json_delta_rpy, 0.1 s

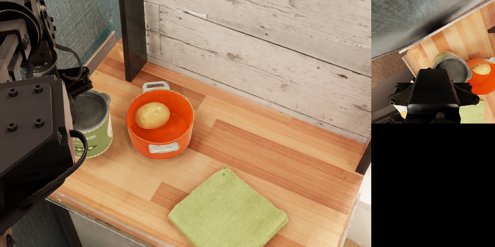R 238 189 88, 0 -1 -100, 89 -46 1, 6. Camera -21 -115 595, 52 28 -81, 47 -88 0

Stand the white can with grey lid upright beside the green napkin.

{"arm": {"position": {"x": 1.9, "y": -6.9, "z": 13.5}, "rotation": {"roll": -0.1, "pitch": 0.1, "yaw": 0.4}, "grip": 0.00}}
